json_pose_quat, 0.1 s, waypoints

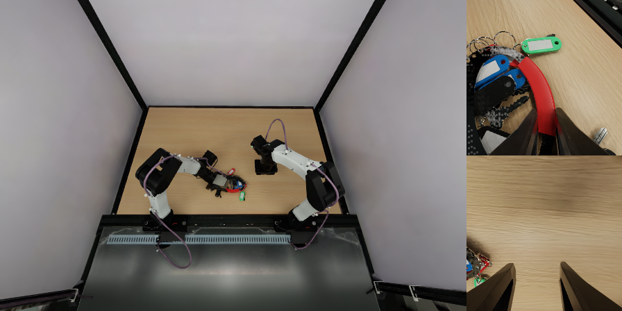R 232 -162 78, 5 0 -100, 2 -100 0, 40. L 171 26 14, -33 -70 -64, -91 42 0, 17. Camera -169 -7 950, 50 0 -87, 0 -100 0
{"right": {"position": [0.232, -0.162, 0.078], "rotation": [0.001, -1.000, -0.009, -0.023], "gripper": 0.040}, "left": {"position": [0.171, 0.026, 0.014], "rotation": [0.361, 0.487, -0.762, 0.229], "gripper": 0.017}}

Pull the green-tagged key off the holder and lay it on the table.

{"right": {"position": [0.193, -0.122, 0.078], "rotation": [0.005, -0.996, 0.063, -0.058]}, "left": {"position": [0.171, 0.025, 0.014], "rotation": [0.360, 0.486, -0.762, 0.230], "gripper": 0.000}}
